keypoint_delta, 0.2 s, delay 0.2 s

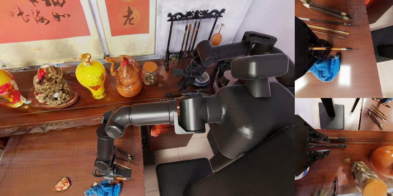R 226 860 706, -23 96 15, -12 -18 98, 31. L -220 1154 196, -3 100 0, -13 0 -99, 9. Camera 1173, 0 81 59, 100 0 0

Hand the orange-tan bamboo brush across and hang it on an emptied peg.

R500500500500501495499499504 L499479501500500509497500491
